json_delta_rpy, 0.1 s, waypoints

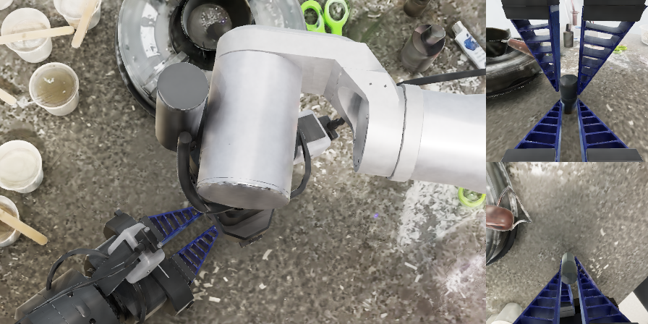R 306 -22 75, 0 1 -100, -88 -47 -1, 23. L 303 -19 43, 62 -76 -20, -77 -63 0, 21. Camera 146 3 870, 26 -7 -96, -1 -100 6

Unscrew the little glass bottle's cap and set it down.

{"right": {"position": {"x": -0.1, "y": 0.0, "z": -0.6}, "rotation": {"roll": -0.5, "pitch": 0.0, "yaw": 21.5}, "grip": 0.00}, "left": {"position": {"x": 0.6, "y": 0.8, "z": -0.7}, "rotation": {"roll": 0.2, "pitch": 0.0, "yaw": 0.0}, "grip": 0.00}}
